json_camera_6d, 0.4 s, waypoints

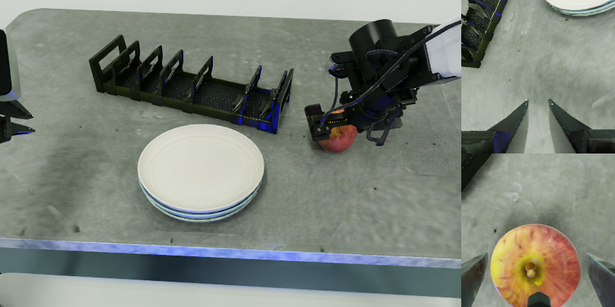R 196 -42 671, -13 28 95, 97 -16 18, 88. L -269 -40 483, 22 16 96, 22 95 -21, 16. Camera 474, 2 -71 -70
{"right": {"position": [0.196, -0.042, 0.671], "rotation": [-0.201, -0.946, 0.254, 0.971, -0.158, 0.182], "gripper": 0.088}, "left": {"position": [-0.269, -0.040, 0.483], "rotation": [0.951, -0.259, -0.170, 0.223, 0.953, -0.207], "gripper": 0.016}}

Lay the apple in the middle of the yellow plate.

{"right": {"position": [0.196, -0.041, 0.670], "rotation": [-0.192, -0.948, 0.254, 0.972, -0.148, 0.181], "gripper": 0.034}, "left": {"position": [-0.269, -0.040, 0.483], "rotation": [0.951, -0.258, -0.170, 0.222, 0.953, -0.206], "gripper": 0.017}}
